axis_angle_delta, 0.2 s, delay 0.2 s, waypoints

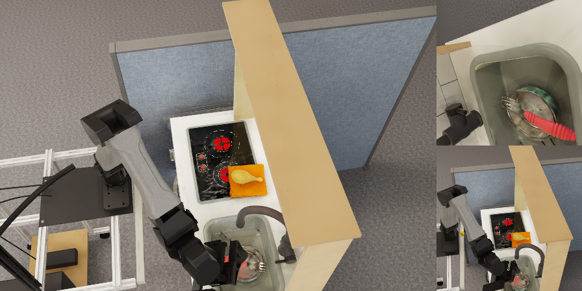R 284 -303 132, 59 -13 -80, -77 23 -60, 66. Camera 189 -686 1124, 9 58 -81, 99 -17 -1

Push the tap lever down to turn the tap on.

position: -1.9 0.1 3.5; rotation: -0.48 -0.77 0.42 4.4; gripper: 6.5
